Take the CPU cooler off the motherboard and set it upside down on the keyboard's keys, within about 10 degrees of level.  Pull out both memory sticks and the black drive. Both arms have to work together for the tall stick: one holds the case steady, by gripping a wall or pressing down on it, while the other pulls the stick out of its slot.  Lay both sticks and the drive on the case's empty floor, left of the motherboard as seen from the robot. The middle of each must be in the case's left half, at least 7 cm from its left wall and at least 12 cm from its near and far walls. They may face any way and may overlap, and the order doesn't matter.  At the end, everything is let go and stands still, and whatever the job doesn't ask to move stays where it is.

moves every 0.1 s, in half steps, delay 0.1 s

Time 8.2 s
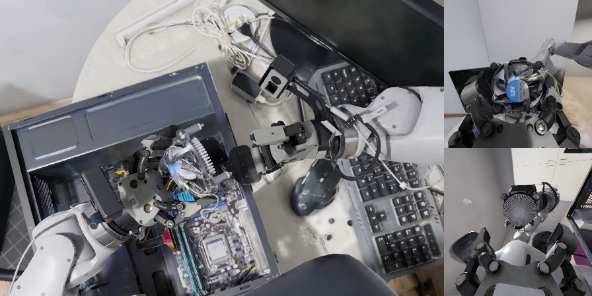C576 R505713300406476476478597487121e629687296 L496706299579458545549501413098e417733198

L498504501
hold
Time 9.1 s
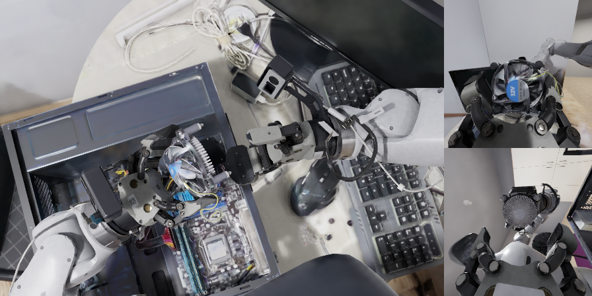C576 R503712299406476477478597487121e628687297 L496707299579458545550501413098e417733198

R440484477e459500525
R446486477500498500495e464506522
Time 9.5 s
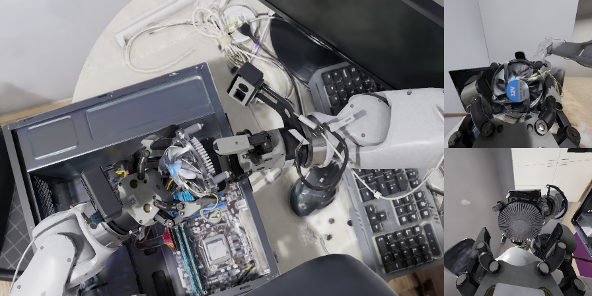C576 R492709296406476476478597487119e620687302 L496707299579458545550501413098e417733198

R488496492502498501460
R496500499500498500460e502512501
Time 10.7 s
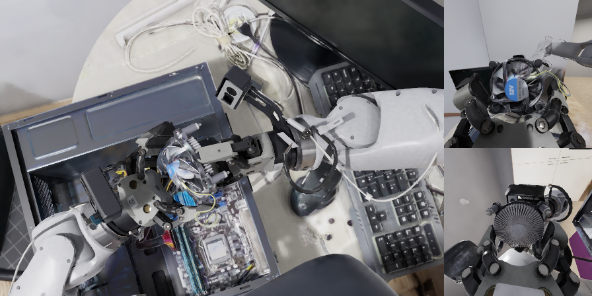C576 R489709294406476475478597488098e618688303 L496707299579458545550501413116e417733197

hold
hold
L477512487
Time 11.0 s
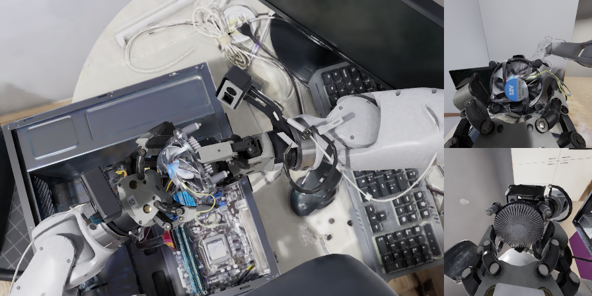C576 R489709294406476475478597488098e618688303 L496707299579458545550501413116e417733197

L456524474
R516504509 L431542466492500498500
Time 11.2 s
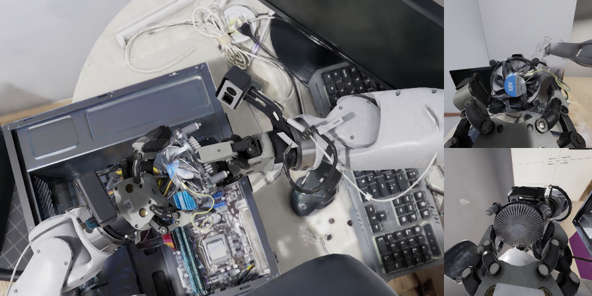C576 R489709294406476475478597488098e618688303 L493708297579458544549501413116e416732195

R531510516 L416554460485502493500
R545522524507500490490e549514475 L441552475464510483490
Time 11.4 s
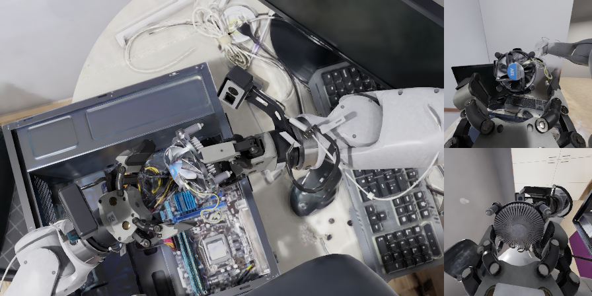C576 R491709295407475474478597487098e620688302 L486712293579457544548497412116e414730190

R551530524517498480490e558506468 L473544492442518472490
R551526524524500476490 L501534498437522468484
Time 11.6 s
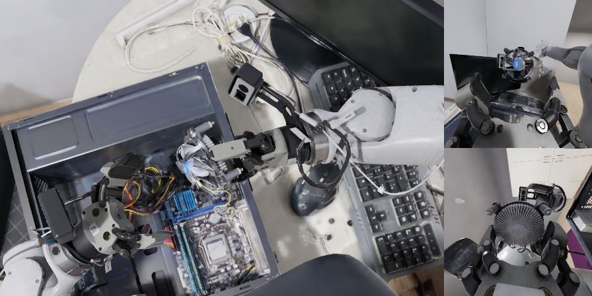C576 R495713296406482472484598491098e624689300 L481717291577458548543478412111e413727186

R549530519528498471490 L512528502437522466490
R548528513529496467490 L516524503437522466485
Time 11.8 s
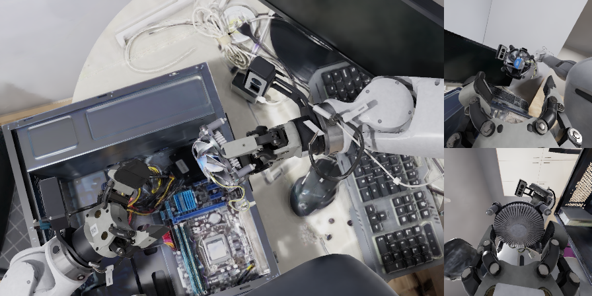C576 R500717298405495470495600500098e630688296 L481720291576460552532453418101e412725185

R548528513531496468490 L516524503435524465490
R547526510530494470490 L514524502437524466485
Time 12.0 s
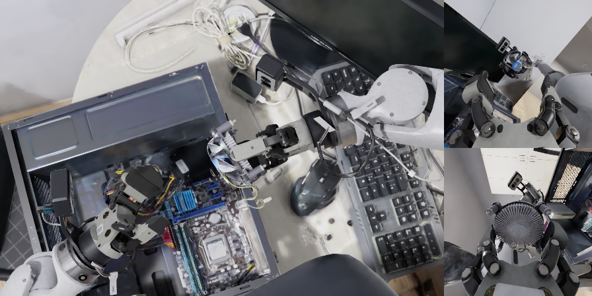C576 R505721299406511468508599511098e634687293 L482723292575463555517431430092e411722186

R545528512529494467490 L514524502437522466490
R545530512529496467490 L513524506435518467485
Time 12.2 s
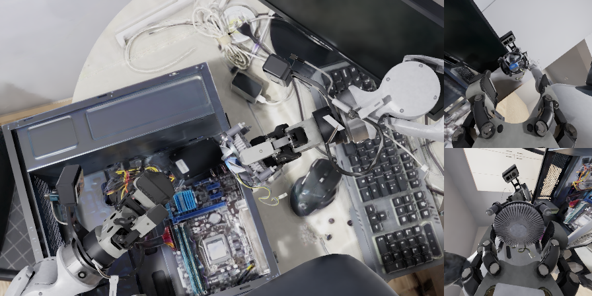C576 R510725300409526468520596521098e636686290 L483726292575466557501415448083e410719187

R545530510531496468490 L515522507434518471490
R548534508531494468490 L512522508430514476486
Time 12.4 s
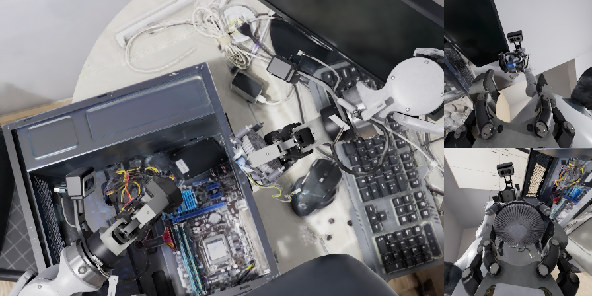C576 R515729301414541470532589532098e638684288 L485729293575473560488405472074e409717187

R549534511529494467490 L511520512429510480491
R553542512529494467490 L510516514428506488488
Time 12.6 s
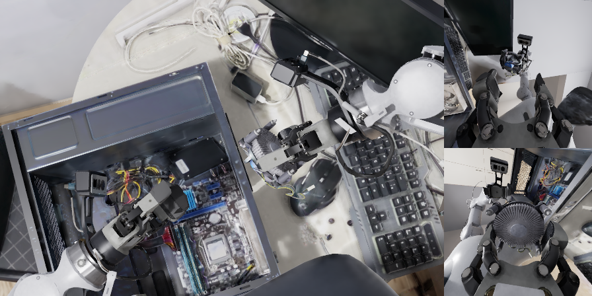C576 R520733303421555473542580542098e640683286 L486732294576484563479402500066e408715186

R555546513529494467490 L509516517428502495492
R561554512527494466490 L506508523430498502490
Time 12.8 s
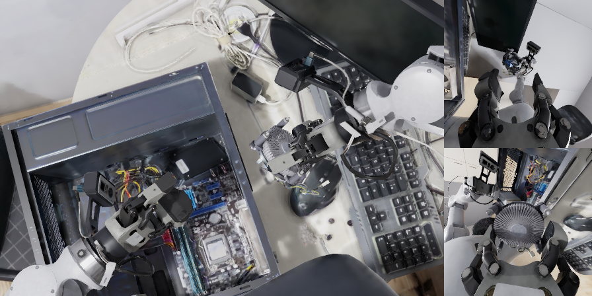C576 R526739304429567478550569552098e641682284 L487736295576500564476407529059e408713186

R567560514529494467490 L506510523431500508493
R569566515525494472490 L507504525431500512491
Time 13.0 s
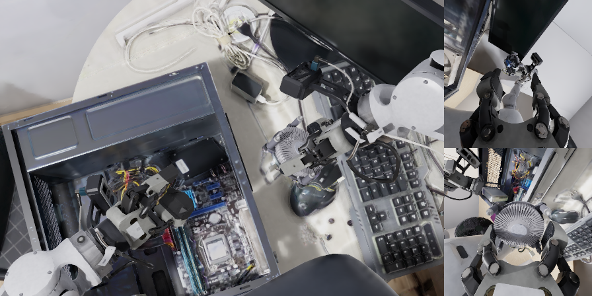C576 R533745306439578485557556560098e642682283 L488739297576520562477419554053e407710188

R567568512520494475490 L505506531432496517494
R569572515515498478490 L505506533433496519492
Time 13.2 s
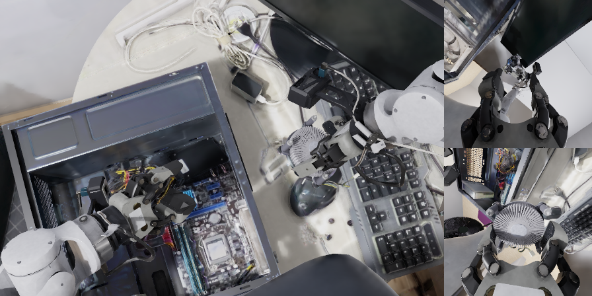C576 R540752308448585491561544566098e643684281 L488742299574540554480437575047e407708194

R567574514514498483490 L505512533433496521494
R565574514510498486490 L505530531438492531491
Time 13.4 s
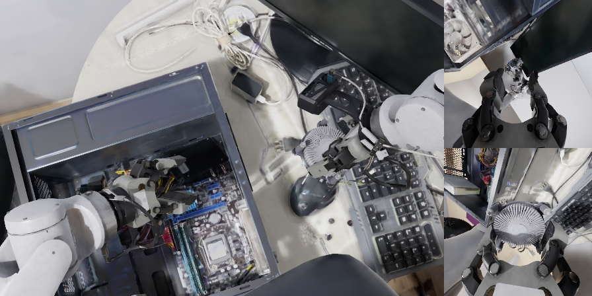C576 R548760310455589496563534569098e645687280 L489744301569559542483457589043e409706204

R562574511510498488490 L507550525443490541494
R561574512510498488490 L510580507474488557494e543440593
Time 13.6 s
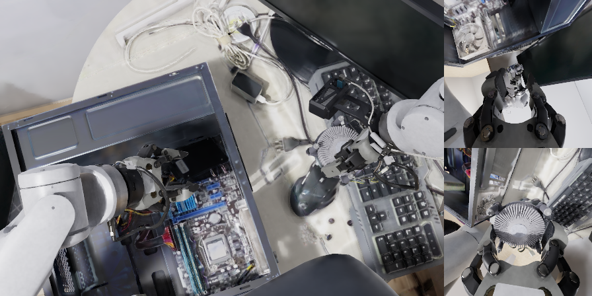C576 R555768313461592500565527571098e648694277 L489748303560575528483477596037e412701216

R557574511507498490490 L509600499504488570500e541464569
R552572514509500492490 L512608474522494570500
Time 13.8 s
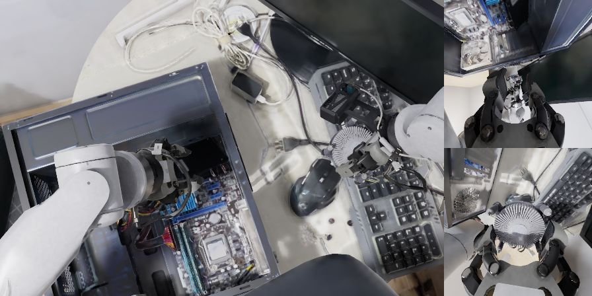C576 R563775314467594504565520574098e651706273 L489757305539588528482478596034e416696225

R555574513509502490490 L516602469537500564500
R558574507508500488490 L516608469538500554500
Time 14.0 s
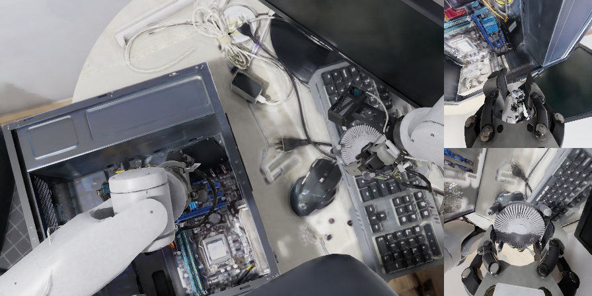C576 R569782317470595508565514575098e652716268 L489767304514591540486462591033e420697231

R558570507508498488490 L515612478536496545500
R548558506505500491490 L509612497530492524500
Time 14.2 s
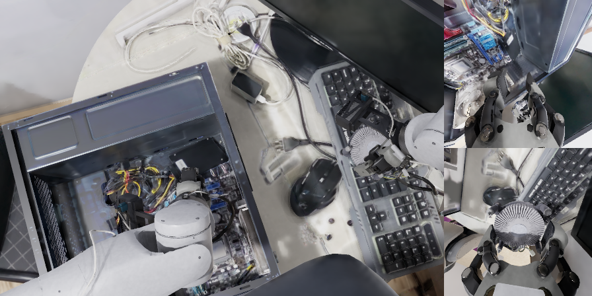C576 R575790318475596512565508575098e652719264 L490778303496584554493446584033e424701236

R541550504504500493490 L509608511524492505500
R528534504504498495490 L495584522517490499500
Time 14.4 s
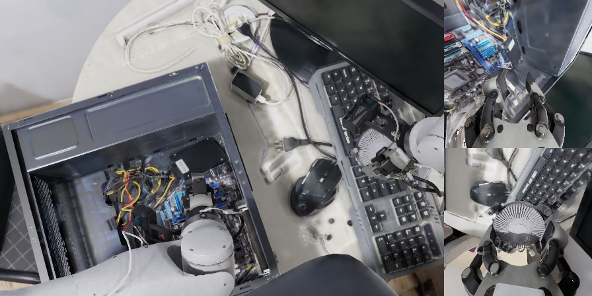C576 R580795319478596514565504576098e653721262 L491788304490577563494436577033e429708240

R518526501501500496490 L499566516511494497500
R510512501 L498534512507496498500
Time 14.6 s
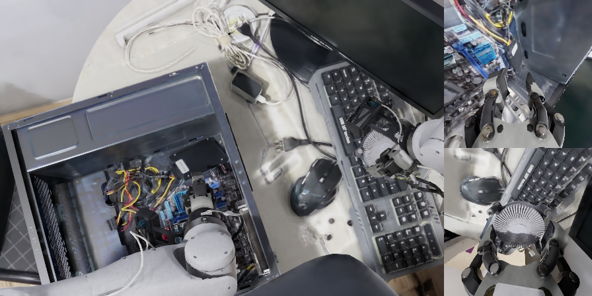C576 R582798320479597515565502576098e653721261 L491796306488573567491432572033e432714240

R505506497 L498514501
hold
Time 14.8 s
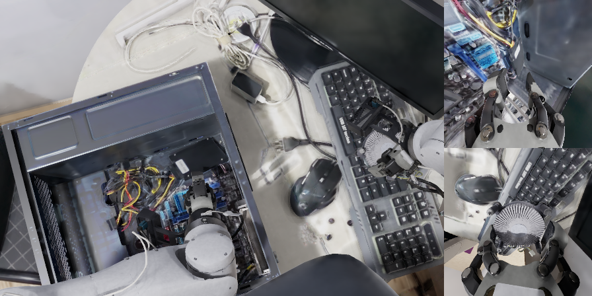C576 R583799320480597515565502576098e653721260 L491799307488572568490431571033e433716240

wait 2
R498524501 L496514511
R498548501502498501490 L496528520
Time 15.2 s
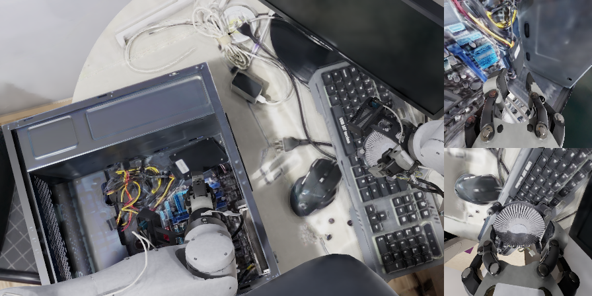C576 R583800320479597515565502576098e653721261 L491799307488572568490431571033e433717240

R502546499 L494534521499502502500
R502532499 L494532519
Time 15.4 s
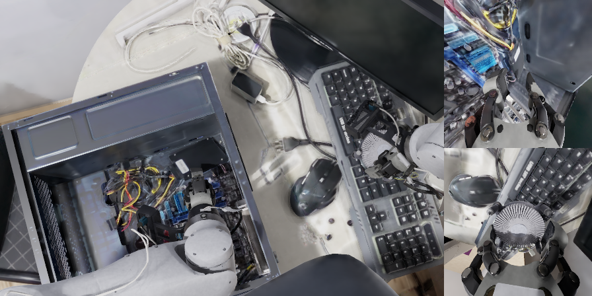C576 R583805320479596516565502576098e653720262 L490802309488572569490430571033e434718241

R499518502 L492528519
R500514500 L495526517
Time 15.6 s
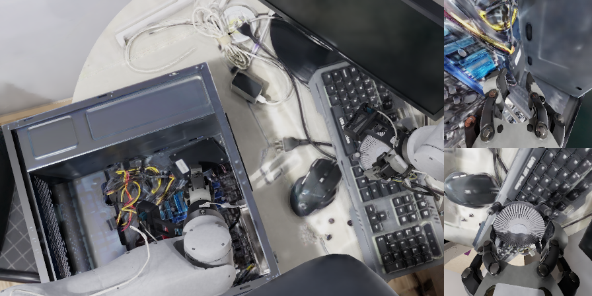C576 R583808320479597516565501576098e653720264 L490805311488572569491430571033e435719241

R499508502501498498519e497512497 L496522520
R501504502501500498519e497512495 L496522520
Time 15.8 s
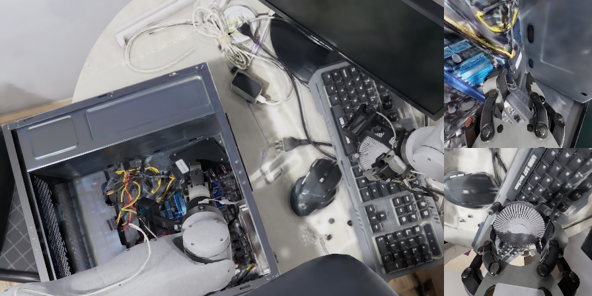C576 R583809320480597516564501577098e652720264 L489807313488572569491430571033e436720242

R498502499499500502516 L496512511500500500467
R501504498 L498502501500500500467
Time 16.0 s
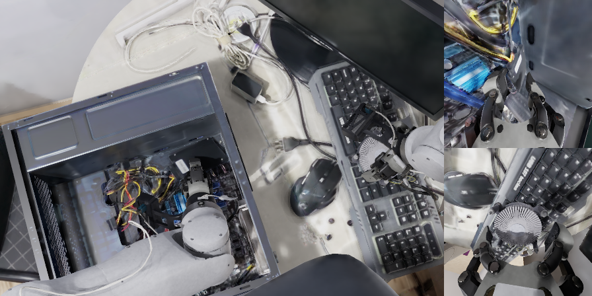C576 R583809321480597516564501577113e652721264 L489809315488572569491431571026e437721242

L499494504502500501481
L498490506502500501486
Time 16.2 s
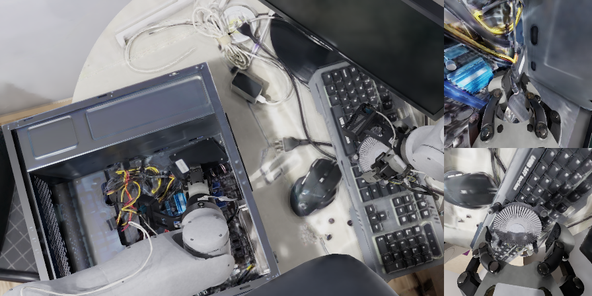C576 R583809321480597516564501577115e652721263 L489810315488572568491431572015e437722242

L499486504500500500487
L499482504500500500487
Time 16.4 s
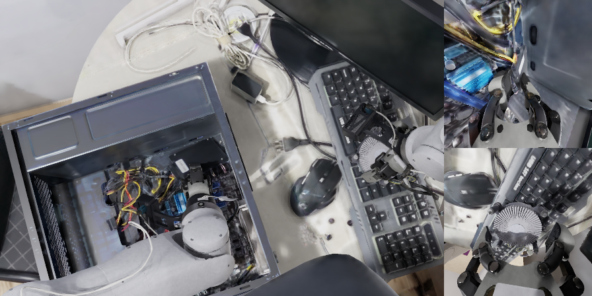C576 R583809321480597516564501577115e652721263 L489809315488572568491431571013e437721242

L499482504500500500488
L500484500500500500490
